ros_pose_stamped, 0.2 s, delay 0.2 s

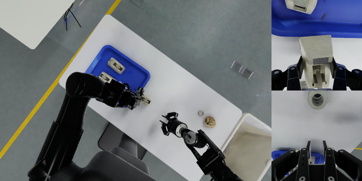R 282 -64 128, -6 42 -91, -99 -14 0, 29. L 309 117 96, 19 -26 -95, 98 11 17, 50. Camera 306 148 1003, 3 2 -100, 56 -83 0
right_pose: {position: {x: 0.2817, y: -0.0644, z: 0.1279}, orientation: {x: -0.738, y: 0.639, z: 0.162, w: 0.142}}
right_gripper: {position: 0.0291}
left_pose: {position: {x: 0.3092, y: 0.1173, z: 0.0956}, orientation: {x: 0.667, y: 0.728, z: -0.030, w: 0.159}}
left_gripper: {position: 0.0504}

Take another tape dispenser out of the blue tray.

right_pose: {position: {x: 0.2819, y: -0.0644, z: 0.1280}, orientation: {x: -0.738, y: 0.640, z: 0.162, w: 0.142}}
right_gripper: {position: 0.0294}
left_pose: {position: {x: 0.2742, y: 0.0578, z: 0.0662}, orientation: {x: 0.660, y: 0.734, z: -0.029, w: 0.158}}
left_gripper: {position: 0.0089}
